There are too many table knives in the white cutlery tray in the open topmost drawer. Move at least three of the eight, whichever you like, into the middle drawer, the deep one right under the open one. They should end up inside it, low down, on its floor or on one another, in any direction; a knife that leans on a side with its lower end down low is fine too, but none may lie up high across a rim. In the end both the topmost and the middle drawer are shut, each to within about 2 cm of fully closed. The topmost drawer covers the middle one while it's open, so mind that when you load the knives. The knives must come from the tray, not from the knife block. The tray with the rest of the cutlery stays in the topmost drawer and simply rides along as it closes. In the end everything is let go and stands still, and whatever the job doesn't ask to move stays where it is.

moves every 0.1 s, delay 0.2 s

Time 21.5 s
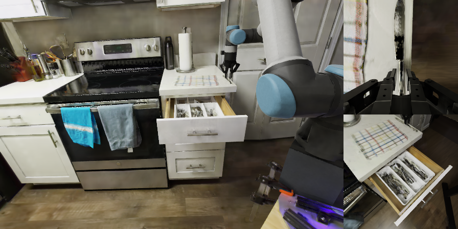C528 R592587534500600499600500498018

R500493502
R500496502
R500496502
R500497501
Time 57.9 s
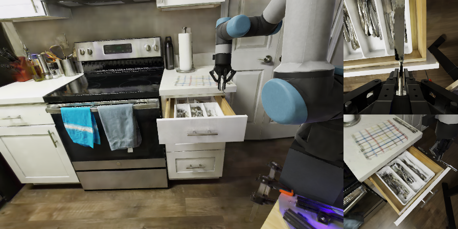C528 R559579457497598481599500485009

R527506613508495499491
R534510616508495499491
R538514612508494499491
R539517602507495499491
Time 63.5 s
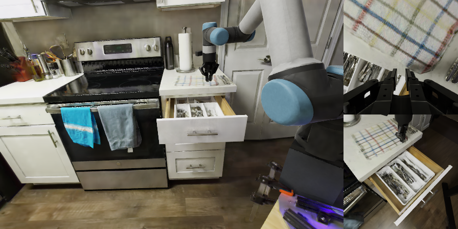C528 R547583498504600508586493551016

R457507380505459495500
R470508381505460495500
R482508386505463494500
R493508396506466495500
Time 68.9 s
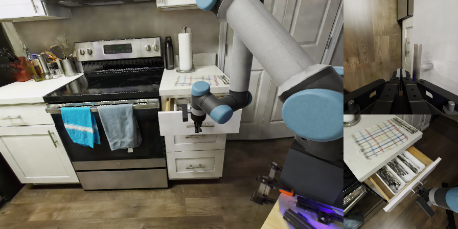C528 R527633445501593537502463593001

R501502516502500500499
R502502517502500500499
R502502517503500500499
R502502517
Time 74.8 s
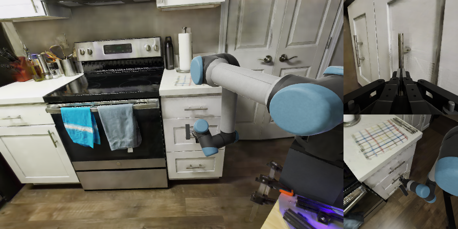C528 R533676493501570571502429570001

hold
hold
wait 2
R500505503500500500533
R500509508500500500533
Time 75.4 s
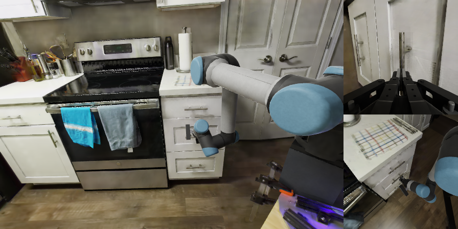C528 R533676493501571571502429571001

R500512511500500500533
R500512512500500500519
R500511511500500500507
R501511512
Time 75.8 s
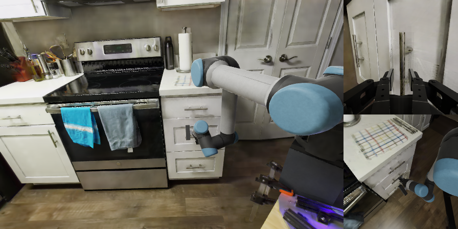C528 R533680496501571571502429571035

R501511511
R501512512
R500511510
R500507504499500500485
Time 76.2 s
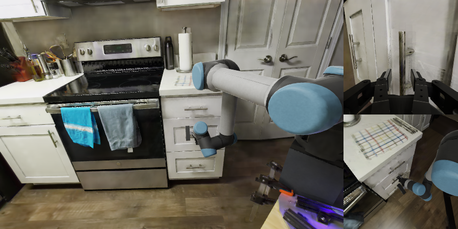C528 R533684500501570571502429570034

R500503496499500500485
R500500492500500500486
R500499492
R500500490
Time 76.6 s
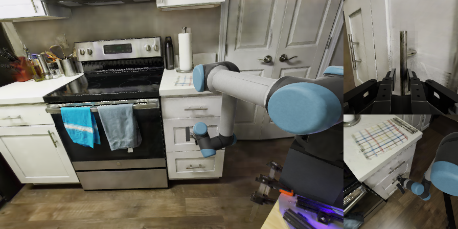C528 R533685501501571571502429571020

R500500488
R499500486
R499500483
R499500482
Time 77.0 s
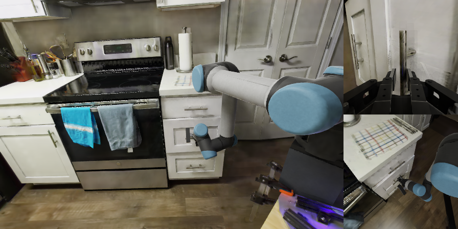C528 R533685497501570571502429570019

R499500482
R499500487
R499500487499500500500
R499500485
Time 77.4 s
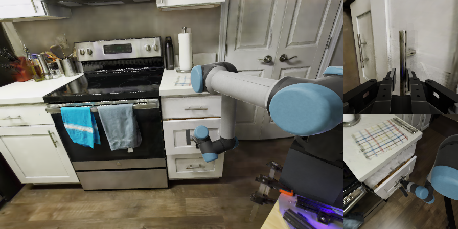C528 R533685491501571571502429571019

R499500482498500500500
R499500482
R499500482497500500500
R499500482
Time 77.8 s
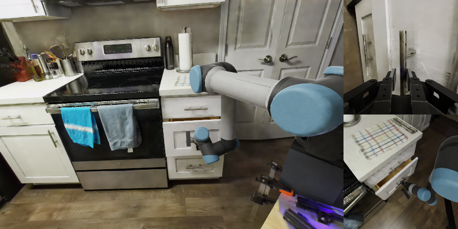C528 R533685486501572570502430572019

R499501481
R500501487
R500501486498500500500
R500501485
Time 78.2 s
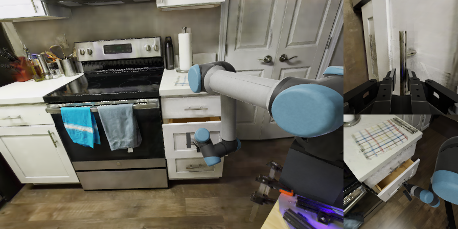C528 R533685481501573569502431573019

R499500482497500500500
R499500482
R499500481
R499500481498500500500
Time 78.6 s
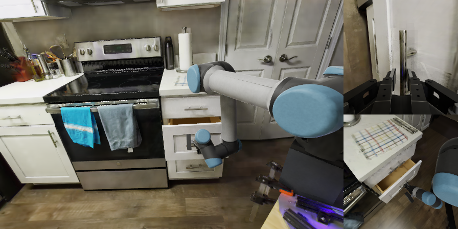C528 R533685476501574567502433574019

R499501481
R499501487
R499501487498500500500
R499501485
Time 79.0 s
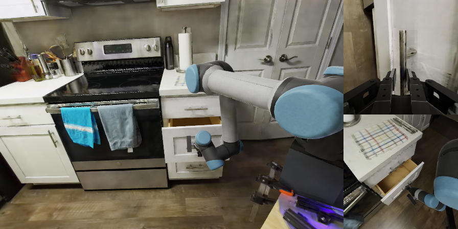C528 R532685470501575566502434575019

R499500481497499500500
R499500481
R499500481
R499500482498500500500
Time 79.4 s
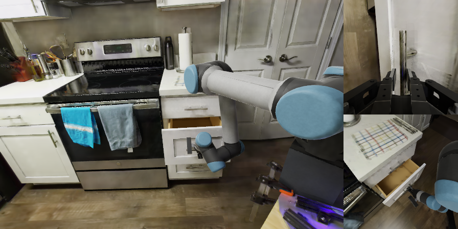C528 R532685465501577564501436577019

R500501482
R500501487
R500501487498500500500
R500501485
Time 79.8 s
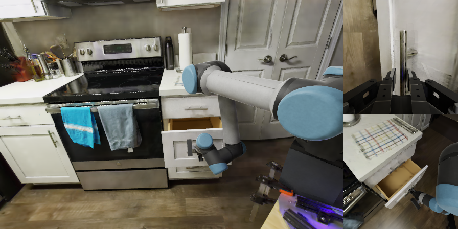C528 R532685459501578563502437578019

R500500481
R500500481498500500500
R500500481
R499501481497500500500
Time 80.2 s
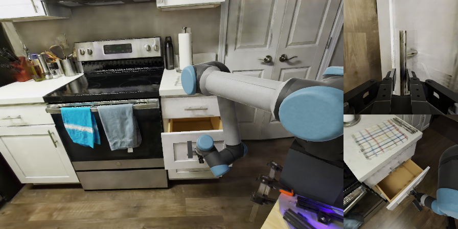C528 R532685454501579562502438579019

R499501481
R499501486
R500500486498500500500
R500500485
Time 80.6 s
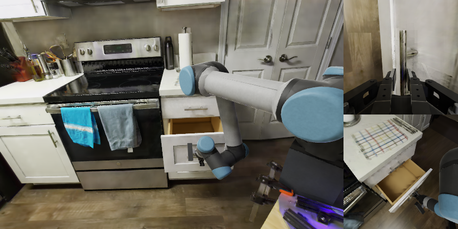C528 R532685448501580560502440580019

R500500482
R499500482498500499500
R499500482
R499500481497500500500
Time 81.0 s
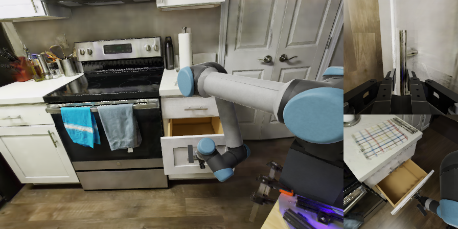C528 R532685443501581559502441581019

R499500482
R499500486
R499500487499500500500
R500500485498500500500
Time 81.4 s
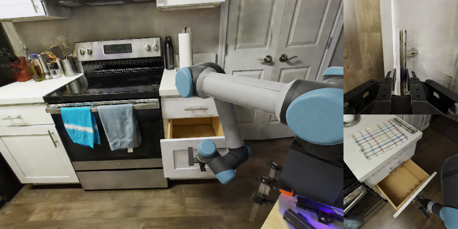C528 R532685438501582557502443582019

R500500482
R500500481498500500500
R499500483498500500500
R500500484
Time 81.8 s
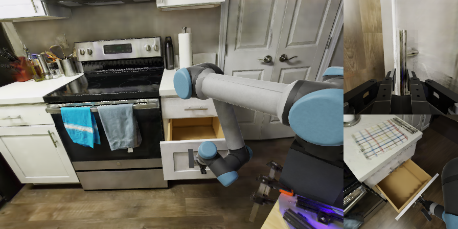C528 R532685432501583555502445583019

R500500486498500500500
R499500487
R499500490
R499494491
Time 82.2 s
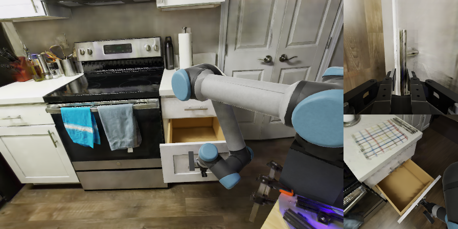C528 R532685427501584554502446584019

R500489491
R500485490
R499485491
R499484492
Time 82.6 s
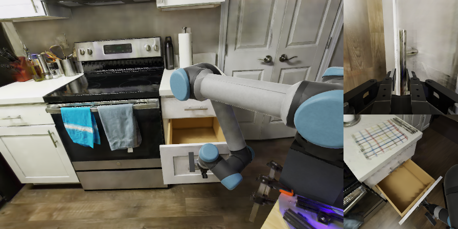C528 R532683425501585553502447585019

R498485493
R498489497
R498494500
R498497502
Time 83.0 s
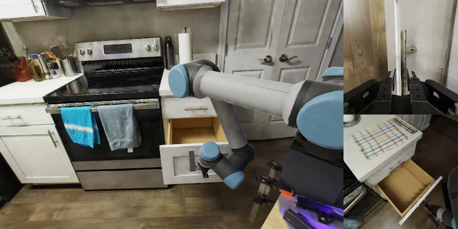C528 R532679421502585553502447585019

R499497502
R499497502
R499498501
hold
hold
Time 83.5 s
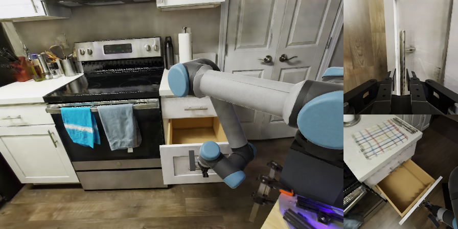C528 R532678421501585553502447585019

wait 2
R497495501499501500500
R491484503498504501500
R484467503496509503500
R480452500495514504500
R480442494494517504500
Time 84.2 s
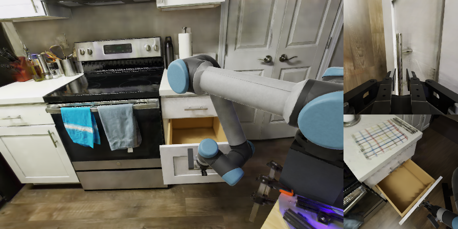C528 R530675422502586552505448585019

R484439489494518504500
R490442485495517503500
R496451484496514503500
R499468488498509501500
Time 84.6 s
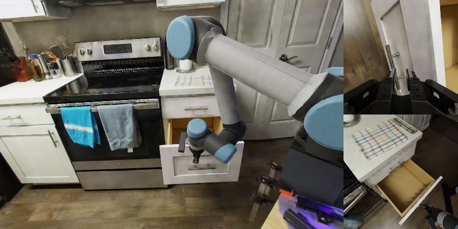C528 R523652419509590544527456585019

R500486494499504501500
R500497498
hold
R501501498
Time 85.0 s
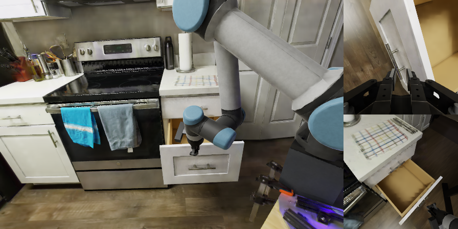C528 R523644417511590541535458584019

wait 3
R500499505
R498491520499502500500
R497480543498505501500
R497465567497508502500
R504452585497510503500
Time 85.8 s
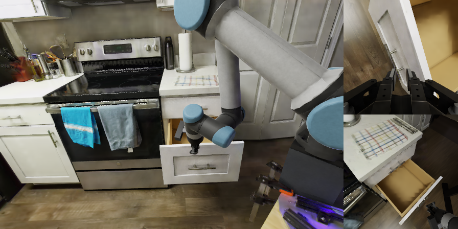C528 R523643420511591540536458584019

R513438597497511503500
R527427601498512504500
R539417599498512504500
R549413590498511505500
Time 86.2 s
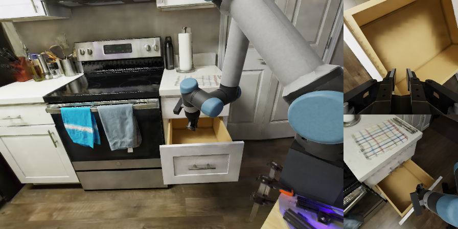C528 R525625450513593535547463580019

R554414577499510504500
R553423560499508504500
R545438542500507503500
R530459525500504502500
